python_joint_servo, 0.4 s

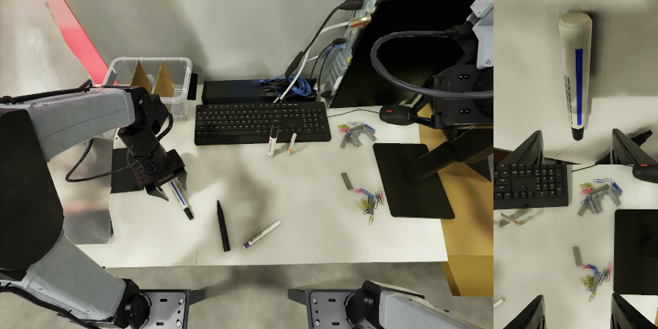R joints -12 78 98 -84 -6 -11, 276 -272 314, 45 1 -89, 2 -100 0, 44. L joints -3 107 69 -69 12 -36, 253 182 53, -30 -19 -94, 56 -83 -1, 45. Camera 53 5 572, 47 0 -88, 0 -100 0
right.servo_j([-0.202, 1.353, 1.702, -1.462, -0.098, -0.200])
right.gripper.move(0.044)
left.servo_j([-0.054, 1.859, 1.197, -1.204, 0.205, -0.626])
left.gripper.move(0.045)

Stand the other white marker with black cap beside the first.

right.servo_j([-0.203, 1.353, 1.702, -1.462, -0.103, -0.203])
left.servo_j([-0.052, 1.870, 1.193, -1.186, 0.203, -0.623])
